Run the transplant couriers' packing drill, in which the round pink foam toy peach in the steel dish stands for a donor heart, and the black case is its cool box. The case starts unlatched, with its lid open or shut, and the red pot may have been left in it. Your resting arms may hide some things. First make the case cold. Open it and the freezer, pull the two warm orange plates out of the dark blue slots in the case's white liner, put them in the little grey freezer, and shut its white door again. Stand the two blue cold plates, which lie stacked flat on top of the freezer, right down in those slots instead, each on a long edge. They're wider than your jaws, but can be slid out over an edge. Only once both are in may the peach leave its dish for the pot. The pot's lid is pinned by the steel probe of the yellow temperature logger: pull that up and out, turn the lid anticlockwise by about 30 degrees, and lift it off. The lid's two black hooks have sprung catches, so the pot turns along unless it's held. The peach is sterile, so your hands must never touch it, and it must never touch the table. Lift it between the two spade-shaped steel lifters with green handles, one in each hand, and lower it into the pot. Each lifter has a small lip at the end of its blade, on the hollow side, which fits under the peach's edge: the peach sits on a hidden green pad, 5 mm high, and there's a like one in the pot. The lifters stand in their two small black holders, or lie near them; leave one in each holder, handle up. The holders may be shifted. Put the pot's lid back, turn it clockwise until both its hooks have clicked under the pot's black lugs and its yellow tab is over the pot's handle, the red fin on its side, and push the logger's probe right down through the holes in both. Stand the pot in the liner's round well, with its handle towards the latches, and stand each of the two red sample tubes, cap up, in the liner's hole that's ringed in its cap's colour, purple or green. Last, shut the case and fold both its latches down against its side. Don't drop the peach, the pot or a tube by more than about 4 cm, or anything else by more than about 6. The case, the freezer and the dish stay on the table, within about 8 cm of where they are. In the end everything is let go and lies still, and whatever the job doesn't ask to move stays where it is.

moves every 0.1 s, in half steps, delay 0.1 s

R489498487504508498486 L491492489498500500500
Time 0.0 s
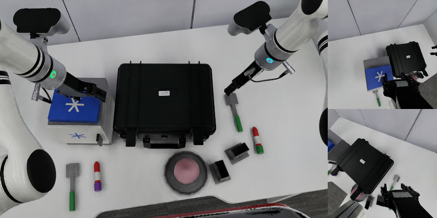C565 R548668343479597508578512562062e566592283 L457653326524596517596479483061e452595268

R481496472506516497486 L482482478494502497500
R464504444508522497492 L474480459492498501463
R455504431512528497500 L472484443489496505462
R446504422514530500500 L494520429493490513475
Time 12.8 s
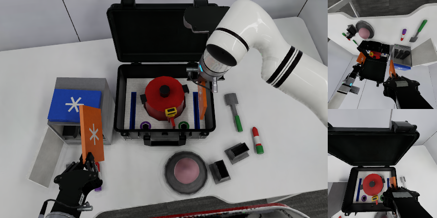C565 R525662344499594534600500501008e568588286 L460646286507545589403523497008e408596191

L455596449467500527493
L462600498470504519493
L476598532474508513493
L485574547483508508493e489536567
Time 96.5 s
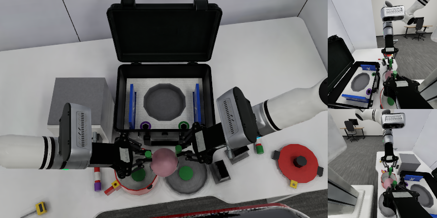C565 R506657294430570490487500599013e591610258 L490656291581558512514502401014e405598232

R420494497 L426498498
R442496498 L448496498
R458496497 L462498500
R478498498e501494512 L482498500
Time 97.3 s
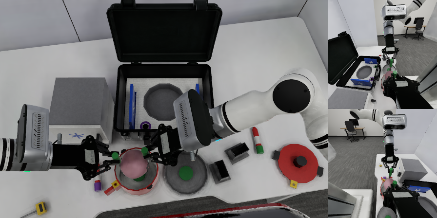C565 R490656293429570490486500599013e583611262 L475657290580558512515501401014e402596229

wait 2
R498514502 L500514504
R496532502 L498532504
R498552500 L500550500
R500562500 L502560500
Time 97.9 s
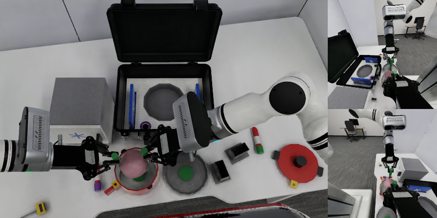C565 R490660294429570490486499599013e582611261 L474661291580558513515502401014e404597230

R500564498e503504492 L504560498
R500562498e504500496 L506558499
R504544504 L508542499
R502534502 L508530499
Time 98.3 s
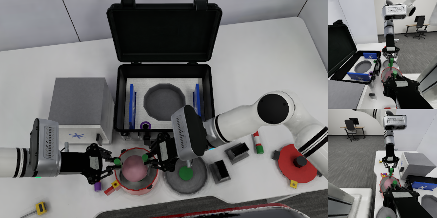C565 R490672294429570490486499599013e581612260 L474673291580558513515502401014e409602232

R498528496 L504526500
R498526496 L504524498
R498524496e506496505 L504520498
R498522496e507494509 L504518498
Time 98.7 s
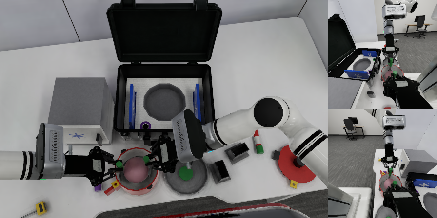C565 R490678293429570490486500599013e580613260 L474679291580558513515501401014e412604235

R511510505 L498508500
R519504506 L488500499
R524504503 L482500498
R524504503 L480500498
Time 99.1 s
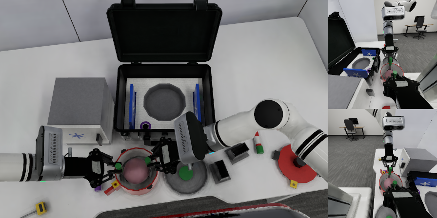C565 R491680294429569490486499599013e582612261 L472680290581558513515501401014e413604236

R516502500 L490500501
R508502499e512494503 L496500502
R504504498e510496503
R506502505
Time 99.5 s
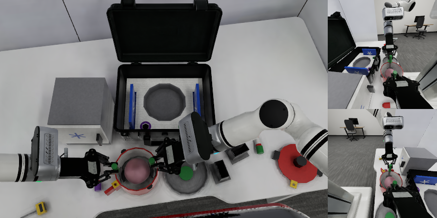C565 R493680294429569490486500599013e584611261 L471681290581558513515501401014e413604236

R504502502
hold
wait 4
L498484500
L500468500
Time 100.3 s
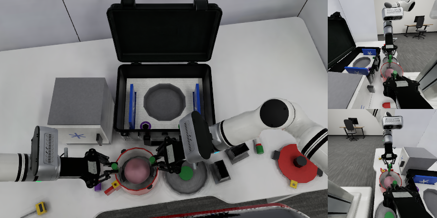C565 R493680294429570490486500599013e584611261 L471680290581558513515501401014e412603236

L498458500
L496456498
R500486498 L496448498
R500470498 L498442498
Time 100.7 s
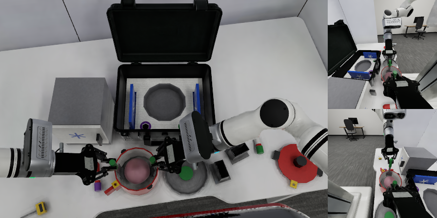C565 R493680294429570490486500599013e584611261 L471670290581558512515501401014e408600232

R500456500e525484511 L498442500
R504452500e525482513 L498444500
R501442506 L498456502e491492489
R502438502 L498470502e497498492
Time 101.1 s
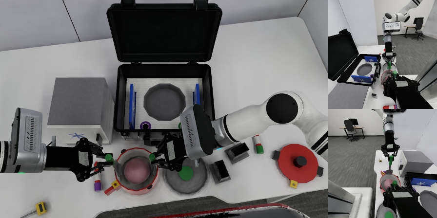C565 R493671294429570490487500599013e588608263 L470659291581558513515501401014e403596229

R502438500 L500488496
R502440502 L502498496
R500456502
R500468500
